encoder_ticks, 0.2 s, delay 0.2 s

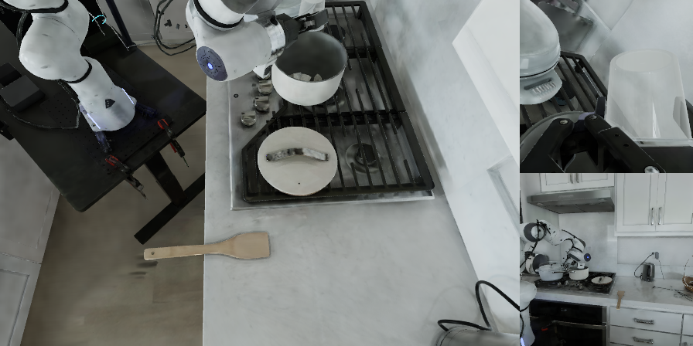R joints 40 4 -14 -122 94 119 21, 498 448 238, 1 98 -21, 82 11 56, 62. Camera 846 -145 705, -30 34 -89, 75 67 0
2499,2096,1884,665,3120,3397,2286,62

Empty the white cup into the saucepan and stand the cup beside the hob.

2448,2096,1843,724,2967,3348,2226,22
